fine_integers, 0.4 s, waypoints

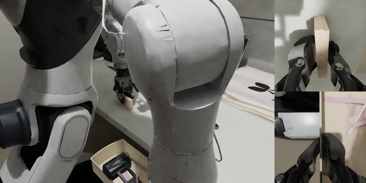R -67 -343 -57, 2 74 -67, 100 0 3, 3. L 184 -47 28, -6 -11 -99, -100 0 6, 16. Camera -298 -645 492, 60 64 -48, 73 -68 0
-6657,-34250,-5717,-17216,-17443,-7974,262,18361,-4715,2810,21358,-21383,468,1622

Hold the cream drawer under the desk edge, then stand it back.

-7141,-34812,6745,-17193,-17500,-7973,0,18356,-4724,2803,21363,-21388,472,930
